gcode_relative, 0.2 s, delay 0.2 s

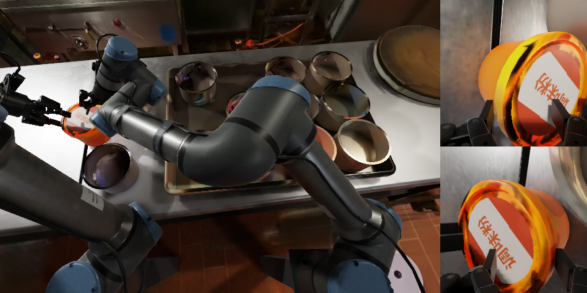R 531 437 118, -12 59 -80, 21 -77 -60, 62. L 505 553 117, 13 -53 -84, 20 -81 55, 61. Camera 78 -4 766, 44 0 -90, -1 -100 0

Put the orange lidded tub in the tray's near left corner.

T1 G91 G1 X-0.3 Y1.0 Z-1.3 A0.0 B0.0 C0.0 S61.2
T2 G91 G1 X-0.1 Y-1.0 Z-1.4 A0.0 B0.0 C0.0 S61.6
